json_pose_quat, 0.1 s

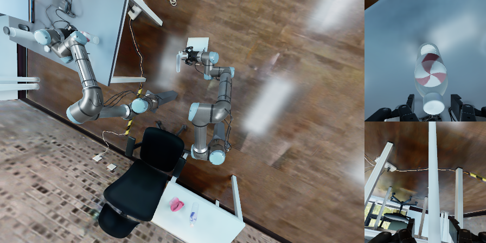R 494 313 666, -32 83 -46, -88 -44 -17, 56. L 230 1020 988, 14 40 -90, -94 33 0, 58. Camera 493 -72 1954, -36 7 -93, 49 -83 -25
{"right": {"position": [0.494, 0.313, 0.666], "rotation": [0.331, -0.748, 0.414, 0.398], "gripper": 0.056}, "left": {"position": [0.230, 1.020, 0.988], "rotation": [0.179, -0.563, 0.797, 0.126], "gripper": 0.058}}

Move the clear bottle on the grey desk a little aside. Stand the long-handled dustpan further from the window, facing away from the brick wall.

{"right": {"position": [0.492, 0.315, 0.664], "rotation": [0.331, -0.748, 0.415, 0.398], "gripper": 0.014}, "left": {"position": [0.230, 1.020, 0.987], "rotation": [0.178, -0.564, 0.797, 0.126], "gripper": 0.017}}
